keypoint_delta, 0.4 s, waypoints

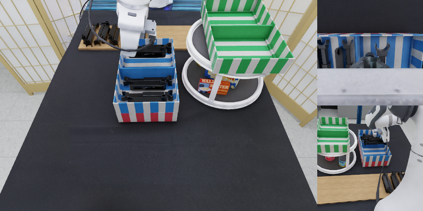R -93 395 527, -17 99 0, -1 0 100, 4. Camera 566, 0 81 59, 100 0 0

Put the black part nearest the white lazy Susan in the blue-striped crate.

R500535500500500504500500496
